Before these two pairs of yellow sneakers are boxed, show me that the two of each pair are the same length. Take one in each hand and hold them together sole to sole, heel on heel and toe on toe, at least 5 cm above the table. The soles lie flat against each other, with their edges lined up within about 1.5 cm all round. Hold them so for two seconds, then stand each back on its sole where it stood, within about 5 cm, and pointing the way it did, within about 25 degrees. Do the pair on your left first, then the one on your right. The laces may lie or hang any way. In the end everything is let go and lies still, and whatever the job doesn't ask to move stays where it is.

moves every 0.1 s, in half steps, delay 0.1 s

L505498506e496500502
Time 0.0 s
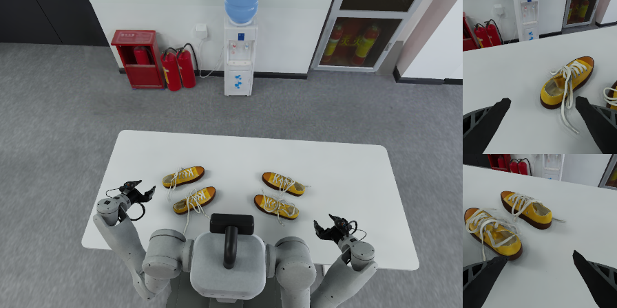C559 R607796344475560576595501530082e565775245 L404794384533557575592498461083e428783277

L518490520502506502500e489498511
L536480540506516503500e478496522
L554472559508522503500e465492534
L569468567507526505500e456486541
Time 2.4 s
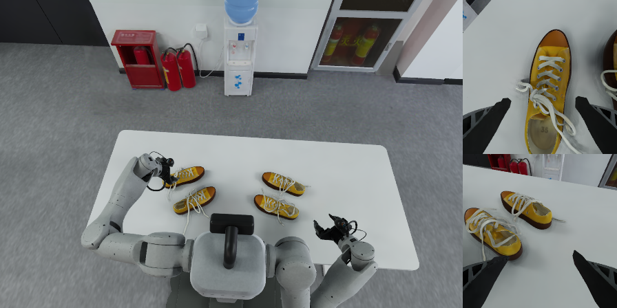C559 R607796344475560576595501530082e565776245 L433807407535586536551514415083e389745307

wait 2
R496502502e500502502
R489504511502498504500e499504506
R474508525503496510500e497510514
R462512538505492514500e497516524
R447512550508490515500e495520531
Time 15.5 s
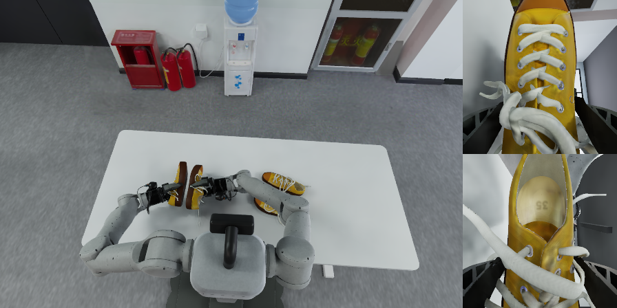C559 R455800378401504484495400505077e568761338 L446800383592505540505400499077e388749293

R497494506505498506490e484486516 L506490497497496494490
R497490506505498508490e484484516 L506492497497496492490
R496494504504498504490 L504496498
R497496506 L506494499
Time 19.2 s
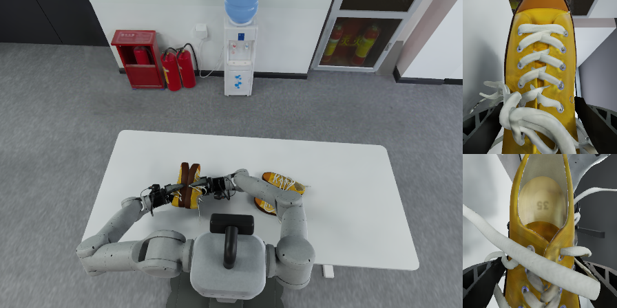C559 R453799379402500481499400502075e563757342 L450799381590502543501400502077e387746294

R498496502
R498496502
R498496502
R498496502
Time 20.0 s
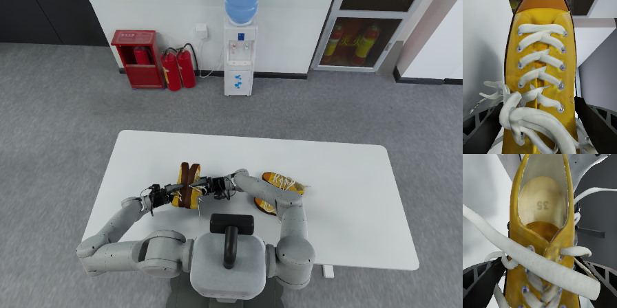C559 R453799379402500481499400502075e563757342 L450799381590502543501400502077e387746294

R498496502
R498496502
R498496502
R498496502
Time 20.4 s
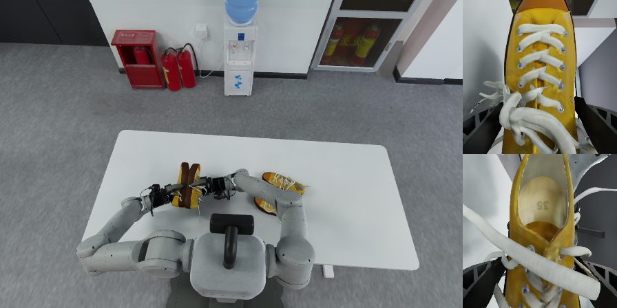C559 R453799379402500481499400502075e563757342 L450799381590502543501400502077e387746294

R504496502 L492500501
R508496501 L480500504
R514500501495506492490 L473504511507506509490
R518504500490510483490 L472504521514510517490
R518502496488510479490 L473500529516510520490
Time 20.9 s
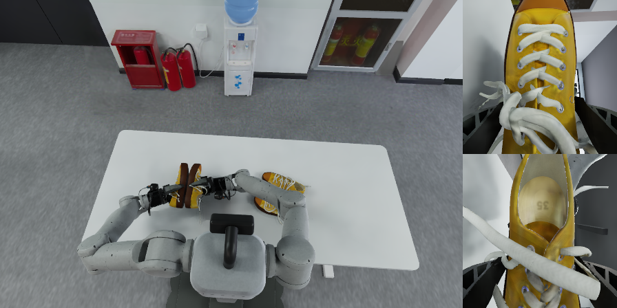C559 R454799379401504485495400505075e567756342 L447800381592505538506400499077e387747295

R513500493486512479490 L477500531516510520490
R513504491486512477490e546468501 L479500530518512520490
R511508487485512475490e538466502 L481500532518512522490e504496536
R507514485487510475490 L481500534518512522490e504492538
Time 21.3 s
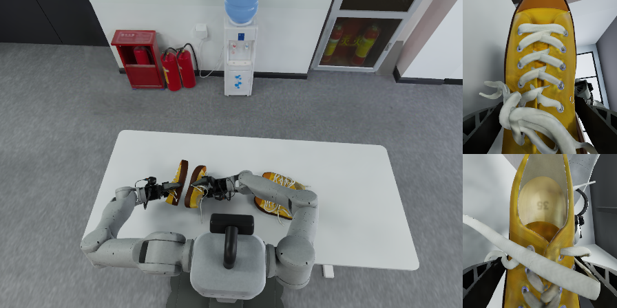C559 R456800379402519494480404518075e577752341 L444802385594516530521403487077e388747300

R505516485485510475490 L481500534521514524490
R503516488485512475490 L484502536521514524490
R501516490485512475490 L488502535521514524490
R499518488483512474490 L488502535521514524490
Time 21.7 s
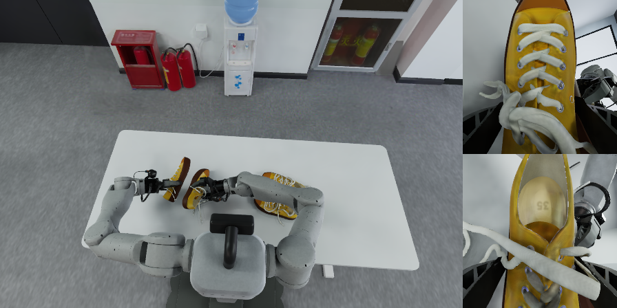C559 R457804377407537500465412531075e581747342 L441805390593530521536411471077e390747307

R497516490485512473490 L489502533520514522490
R495516488485512475490 L491504531520514522490
R495518488485512475490 L491508531521514524490
R495518490485512475490 L491508531521514524490
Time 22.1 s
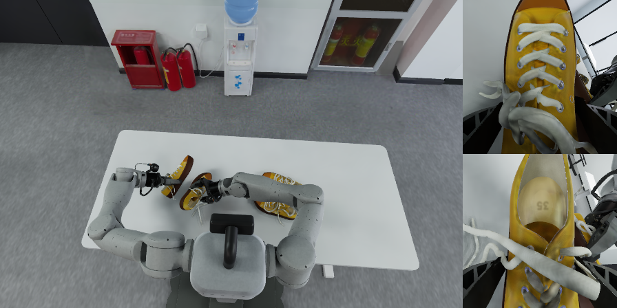C559 R456808376416555504453425546075e580744344 L440808395588545515546424455077e391746313

R493516493485512475490 L491508529521516524490
R493516495485512473490 L493510529519516524490
R496516496485514473490 L495510529518514522490
R496518498485514475490 L495512527520514522490
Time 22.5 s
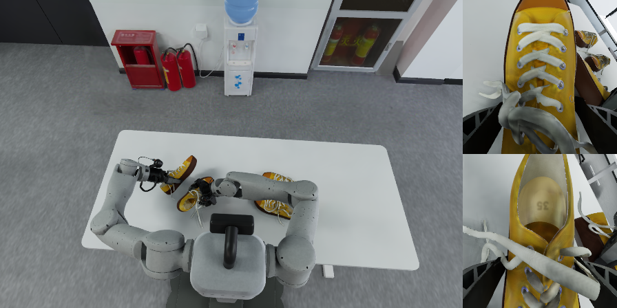C559 R455812374429570504445442560075e574742347 L438812399580559511553441439077e393745318

R498520498485512475490 L494514523521516524490
R496522500485512475490 L496516523519516524490
R496522502487514475490 L496516523518514522490
R498522502487514475490 L498516520518514522490
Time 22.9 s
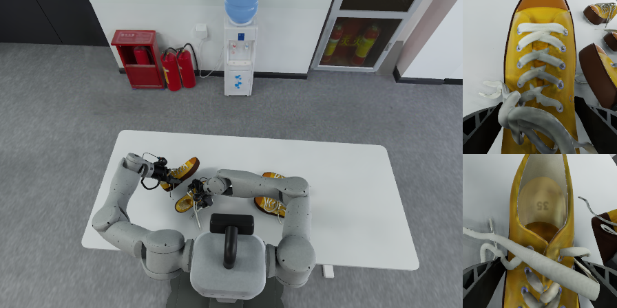C559 R454816373444583501443460571075e565741350 L437816403569571511554460426077e394745321

R500522502486512477490 L498518516516514520490
R502516504493508487490 L499508510511508511490
R503516506495508486490 L497508510509506511490
R504520502490508483490 L493514511512510515490
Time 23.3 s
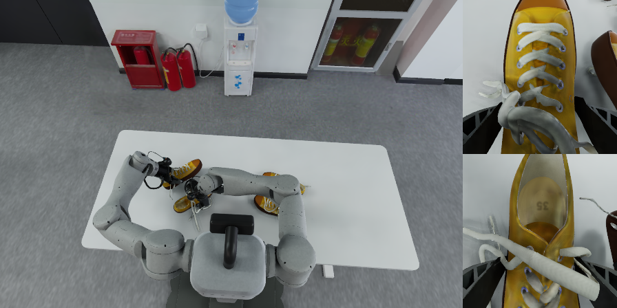C559 R453820373456590498444474579075e556740352 L437820405561578513551474418077e394744322

R500518502490506485490 L497512510511510513490
R505518506492508485490 L499510508509508511490
R504518504495508486490 L497512508509506511490
R504516502495506486490 L497510508509506511490
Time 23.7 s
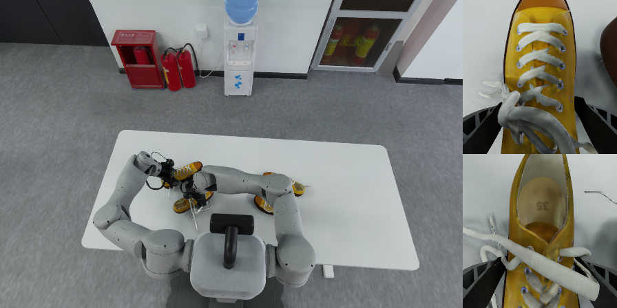C559 R453823372465593495447485583075e549739352 L437823406553583515547485413077e394744322

R506516501493506489490 L499508506509506509490
R504514504495506490490 L496508504507504509490
R506516503495506490490 L492510503505504508490
R506516499495504490490 L494510503505504508490
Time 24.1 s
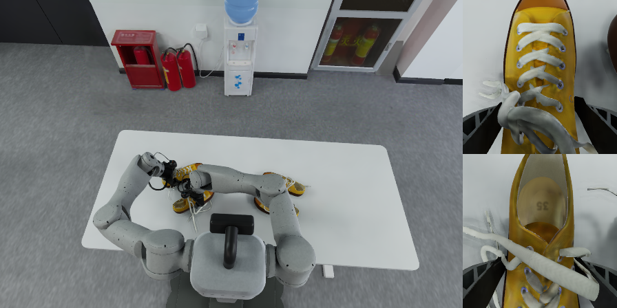C559 R453825373471595492449492586075e543739352 L437825407548586517544493410077e394744322

R506514499495504490490 L494508505507502507490
R506514499495504492490 L496506502505502506490
R506514499495504494490 L492508501503502506490
R508512499495502494490 L494506503
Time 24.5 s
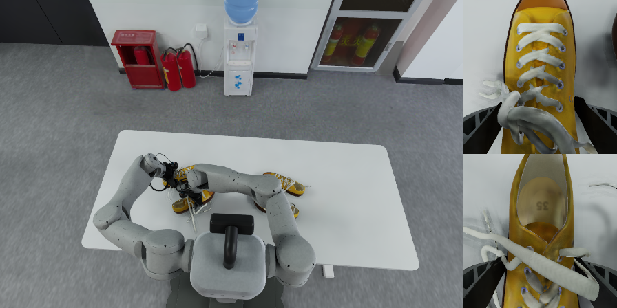C559 R453827373476597490452498588075e539739351 L436828407544588518541498409077e394744322

R506510499 L496504504502502502490
R506512499 L496506504
R506514499 L496506504
R506514499500500496490 L494506505
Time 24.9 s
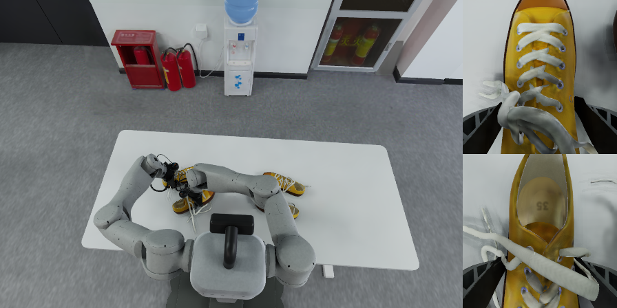C559 R453828372477597489452499588075e537739351 L437829407543588518540499408077e395745322

R506514501 L494508505502500502490
R506514499 L494508503
R506514499498502498490 L496508502
R504510500 L494506503
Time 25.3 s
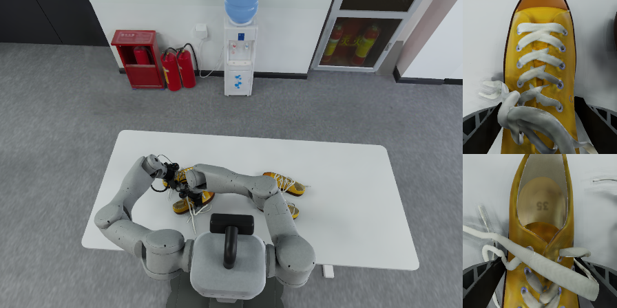C559 R453829373478597489452500588075e536740350 L437830408543588519539500408077e395745322

R506508499 L494504503
R506506499 L494502503
R506506499 L494502503
R506506499 L494502503
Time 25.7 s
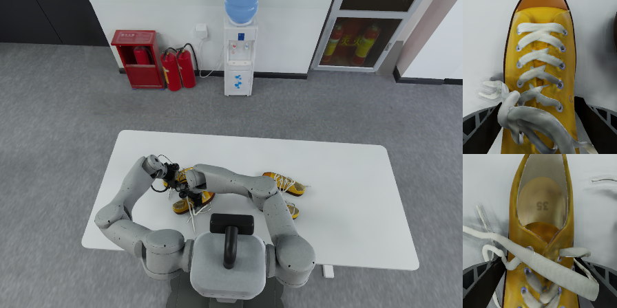C559 R453830373478597488453500588075e536740350 L437830408543588519540500408077e395745322

R506506499 L496500502
R506504499
R504504500
R504504500
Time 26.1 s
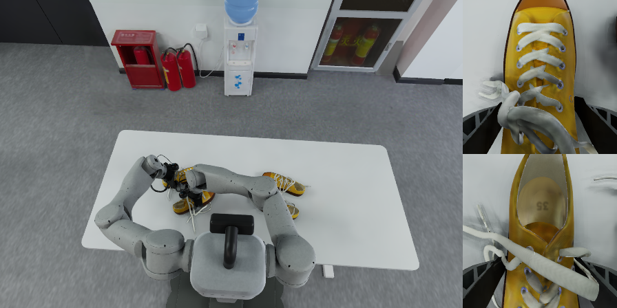C559 R453830372478597488453500588075e536741350 L436831408543588519540500408077e395745322

R504502500
hold
hold
hold
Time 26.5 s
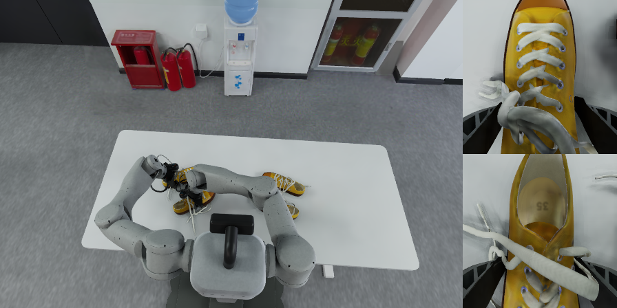C559 R453830372479597488453501588075e536741350 L436831408543588519540500408077e395745322

hold
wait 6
R500500500500500500514 L500500500502500500514
R500500500500500500508 L500500500502500500506
R500500500500500500507 L500502496500500502505
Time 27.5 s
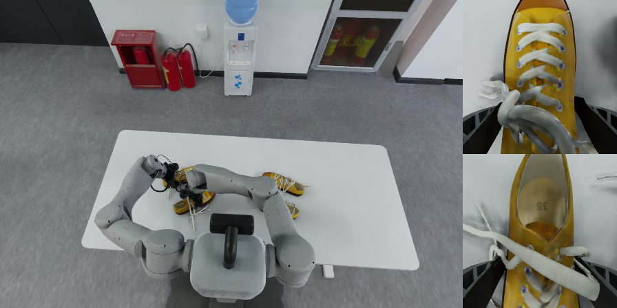C559 R454831372479597488453501588078e536741350 L436830409543588520540501408079e395745322

R496498498 L497504494
R496498498 L498504496
L496504496
R498488500 L496492496498500500500
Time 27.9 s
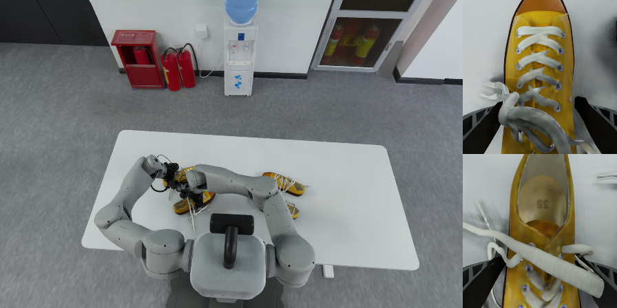C559 R454831372479597488453501588082e537740350 L436830408543588520540501408081e395745322

R500478502504500502500 L496480496496500498500
R505470506506502501500 L496472500496502498500
R505470506504502504500 L496468502498504498500
R503470506504502504500 L494468503498502498500
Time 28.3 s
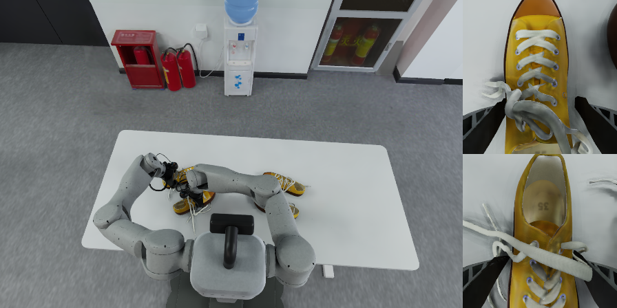C559 R454827372478597490454499589082e539739351 L436827407544588517539498408081e394744322

R503472506504504502500 L494470503498502498500
R501470506504504504500 L496470502498504498500
R503470508504504504500 L494468503498504498500
R505470506504504504500 L492470503498504498500
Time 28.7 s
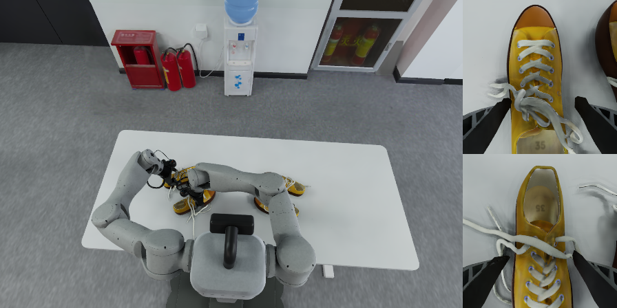C559 R455821373476597493456496590082e543737352 L435821407545588513536495407081e394742323

R503470506504504504500 L492470503498504498500
R505470506504504504500 L494470503498504498500
R503470506504506504500 L494470503498504498500
R503470506504506504500 L494470503498506498500
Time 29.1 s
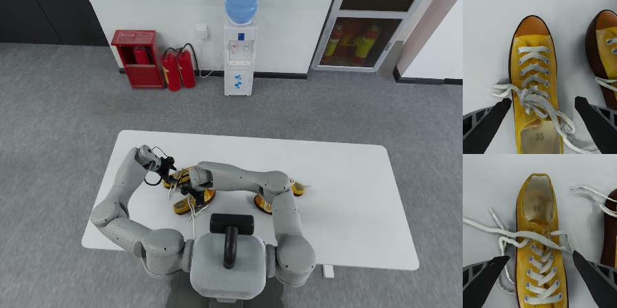C559 R456816374474597497459492591082e547735353 L434816406547588509533492406081e394740324

R503470506504504504500 L494470503498506498500
R505470506504506502500 L496470502498506498500
R505470506504506502500 L498470502498506498500
R503470506504504504500 L498470504498506498500
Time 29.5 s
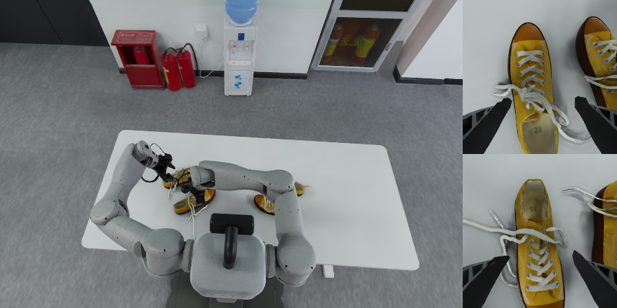C559 R457810374473596500463490593082e550734354 L433810405549587505529489405081e394738325

R503470506504504504500 L498470502
R500470504 L498470504
R498470502 L498470502
R500482504e500476504 L500480504e496482504
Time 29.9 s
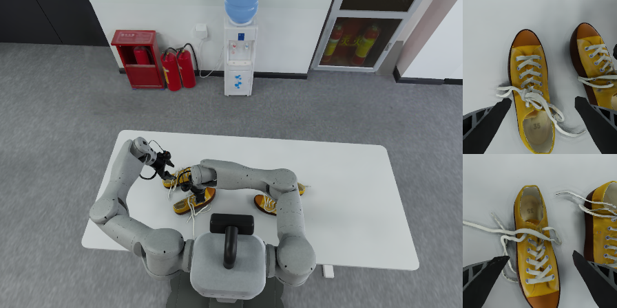C559 R457804374472596502466487593082e552731354 L432805405549587503527487405081e394736326

R500492504e500482504 L500490504e499484506
R503498506 L500494502
L500494504
L502496502
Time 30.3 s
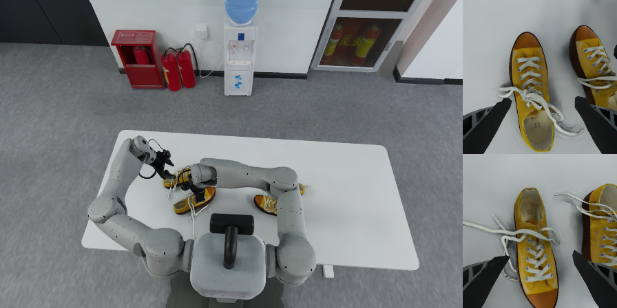C559 R457803375471596502466487593082e552729355 L432804406549587503527488405081e393734326

hold
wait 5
R507500505498502502500e508502499
R524500522494508505500e526508497
R553500547489516509500e554518492
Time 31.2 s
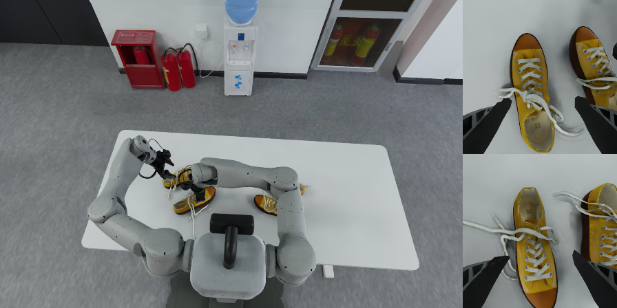C559 R458803376470595502467488593082e555730354 L432803406549587503527488404081e393734326

R583502566483522514500e577526486
R617504580480528516500e596530474
R650508585480534516500e609532463
R684512583482538516500e617530448
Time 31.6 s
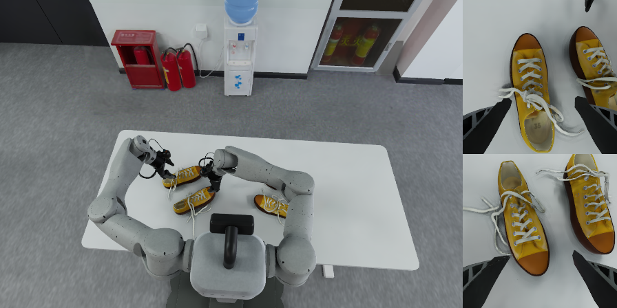C559 R477803390461592496483497598082e571734350 L432803406549587503527488404081e393734326

R711514573486538516500e620526433
R733514556487538511500e614518422
R747512533489536509500e605508413
R746508510494534505500e595500408
